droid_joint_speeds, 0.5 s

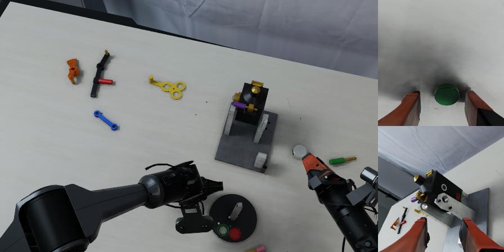R joints -12 93 -29 -59 -55 79, 375 -221 181, 80 53 -26, 17 -64 -75, 32. L joints -40 118 -73 12 46 108, 292 31 17, 18 5 -98, -31 95 -1, 42. Camera 68 -32 895, 41 10 -91, 25 -97 0

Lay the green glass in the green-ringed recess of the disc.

[0.00, 0.00, 0.00, 0.00, 0.00, 0.00, 0.67, 0.00, -0.03, 0.00, 0.00, 0.01, 0.02, 0.57]
